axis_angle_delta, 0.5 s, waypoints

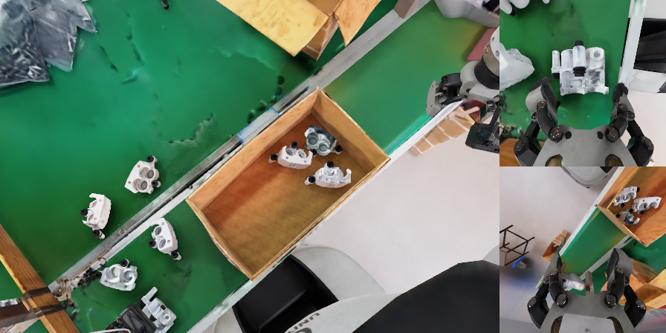R 212 -454 292, -11 13 -99, 75 66 0, 89. L 239 262 20, 12 -58 -81, -99 -17 -2, 100. Camera 229 -9 958, 18 -13 -98, -60 -80 0

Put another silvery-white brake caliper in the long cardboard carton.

right position: 0.0 0.0 0.0; gripper: 8.8
left position: 0.0 -0.1 -0.7; rotation: 0.14 0.20 0.97 0.4; gripper: 4.6
